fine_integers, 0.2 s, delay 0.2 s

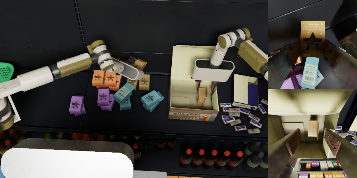R 613 -363 123, 3 0 -100, -3 -100 0, 56. L 677 -44 145, 56 -28 -78, -46 -89 -1, 49. Camera -61 -82 1083, 56 3 -83, 5 -100 0
61343,-36294,12327,31392,-549,535,5600,67655,-4360,14516,27522,-6832,9649,4867

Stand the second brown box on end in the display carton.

60829,-35439,12419,31749,-196,89,5582,67646,-4370,14543,27529,-6851,9623,4598
